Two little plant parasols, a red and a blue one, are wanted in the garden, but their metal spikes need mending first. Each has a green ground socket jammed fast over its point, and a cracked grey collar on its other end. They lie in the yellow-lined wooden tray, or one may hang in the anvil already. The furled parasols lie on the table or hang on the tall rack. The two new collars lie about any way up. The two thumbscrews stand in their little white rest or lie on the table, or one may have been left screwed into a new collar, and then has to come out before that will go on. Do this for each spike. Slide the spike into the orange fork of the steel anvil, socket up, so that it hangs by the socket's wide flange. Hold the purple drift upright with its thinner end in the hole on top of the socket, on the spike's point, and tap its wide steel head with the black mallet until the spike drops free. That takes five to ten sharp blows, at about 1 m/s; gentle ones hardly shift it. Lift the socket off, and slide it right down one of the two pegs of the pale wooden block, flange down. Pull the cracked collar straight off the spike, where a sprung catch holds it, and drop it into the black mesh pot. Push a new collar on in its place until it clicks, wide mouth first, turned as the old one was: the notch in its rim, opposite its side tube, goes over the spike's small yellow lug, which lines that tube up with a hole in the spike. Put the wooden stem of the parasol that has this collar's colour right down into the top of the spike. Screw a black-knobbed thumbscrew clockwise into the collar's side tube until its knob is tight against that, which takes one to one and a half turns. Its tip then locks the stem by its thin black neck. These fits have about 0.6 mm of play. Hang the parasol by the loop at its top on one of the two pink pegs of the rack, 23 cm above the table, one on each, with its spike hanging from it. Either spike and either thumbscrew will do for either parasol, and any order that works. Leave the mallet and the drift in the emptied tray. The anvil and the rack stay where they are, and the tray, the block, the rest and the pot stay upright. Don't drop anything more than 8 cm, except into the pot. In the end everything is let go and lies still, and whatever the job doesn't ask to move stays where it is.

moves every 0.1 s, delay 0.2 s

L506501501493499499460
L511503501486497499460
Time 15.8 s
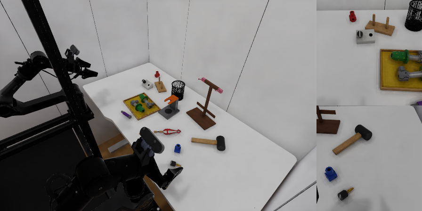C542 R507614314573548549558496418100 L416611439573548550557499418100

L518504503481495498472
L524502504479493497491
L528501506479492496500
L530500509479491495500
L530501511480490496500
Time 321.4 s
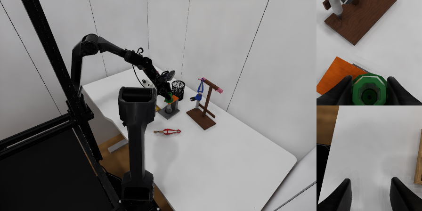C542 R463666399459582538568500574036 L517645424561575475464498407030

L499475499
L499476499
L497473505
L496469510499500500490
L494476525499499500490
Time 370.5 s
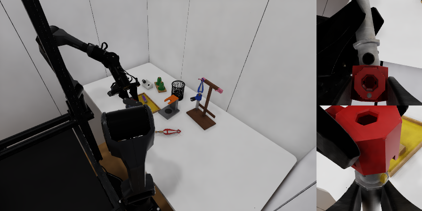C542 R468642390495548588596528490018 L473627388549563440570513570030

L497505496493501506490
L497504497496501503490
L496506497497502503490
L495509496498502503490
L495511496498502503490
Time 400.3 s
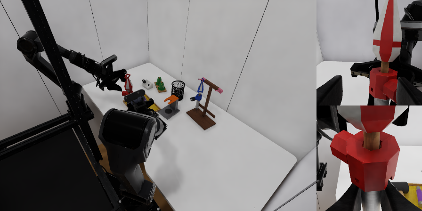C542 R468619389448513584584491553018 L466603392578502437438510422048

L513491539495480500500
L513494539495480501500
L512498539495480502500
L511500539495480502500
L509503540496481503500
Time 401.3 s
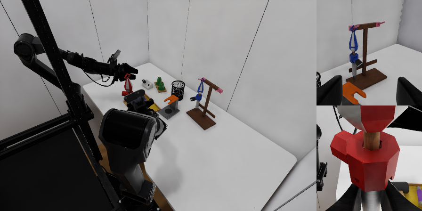C542 R468619389448513584584491554018 L474609424598511486487496401048

L504507526497488505500
L503510529497487506500
L503506524498489504500
L502507525497489505500
L502509527497488506500
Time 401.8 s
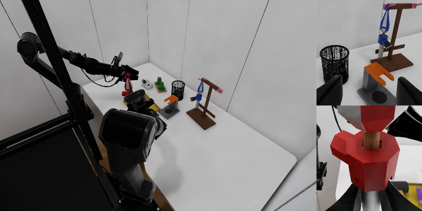C542 R468619389448513584584491553018 L474618436597523504506491401048

L502505522497490504500
L501507523497489505500
L501511525497488507500
L502507521498491505500
L501509521497491506500
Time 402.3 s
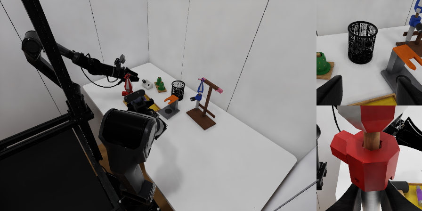C542 R468619389448513584584491553018 L472627445591537518524488404048

L501511522496490508500
L500515526495488510500
L500518527495488511500
L503517531495488511500
L506515534495489511500
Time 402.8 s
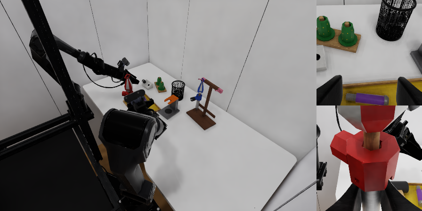C542 R468619389448513584584491553018 L469637454580553528540487409048

L508505525497492506500
L511501528498493505500
L514500534499492504500
L516501541498491505500
L513502541498491505500
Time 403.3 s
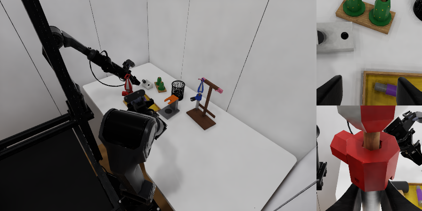C542 R468619389448513584584491553018 L468648466562570534556491417048

L509502537497492504500
L508501532498493503500
L508500527498495501500
L508496521499496500500
L508495518500497499500
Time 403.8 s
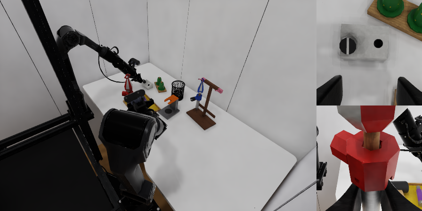C542 R468619389448513584584491553018 L469654480549579537567493426048

L507494515500497499500
L507494514500498499500
L507493513501498498500
L508493512501498498500
L508493512501498498500
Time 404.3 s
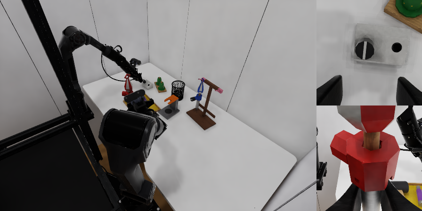C542 R468619389448513584584491553018 L468657486543583536571494430048

L508492512501498498500
L508491510501499498500
L509489508502499497500
L510488506503500496500
L510488506503500496500
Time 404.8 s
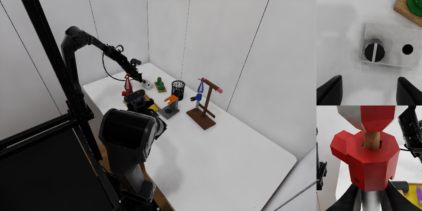C542 R468619389448513584584491553018 L467659488540585535573494432048

L510488506503500496500
L510487506503500496500
L509489504503500497500
L507492503502501497500
L504494502
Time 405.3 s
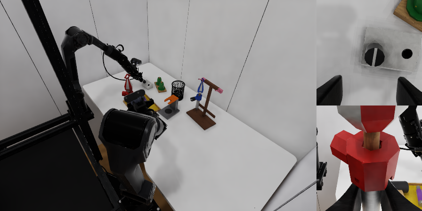C542 R468619389448513584584491553018 L468658489540584536573494432048

L504495501
L503496501
L502497501
hold
hold
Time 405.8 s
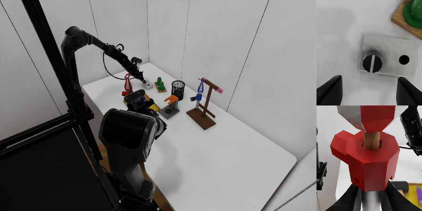C542 R468619389448513584584491553018 L470657490542583537573493432048

hold
hold
L505509504
L509516507
L511520509500499499500
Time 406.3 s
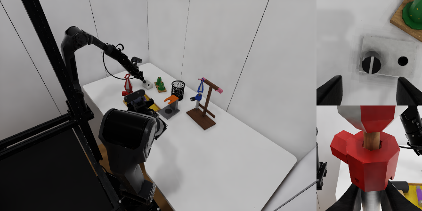C542 R468619389448513584584491553018 L470656490543583537573493432048

L509521508
L507518507
L506515505
L505513504
L504512504
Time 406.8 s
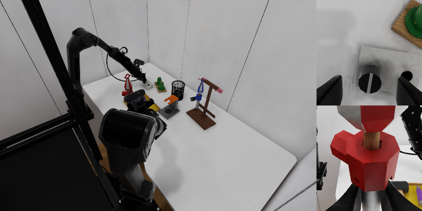C542 R468619389448513584584491553018 L474662493544582538573492432048

L503512503
L503512503
L503512502
L501510501
L500508500
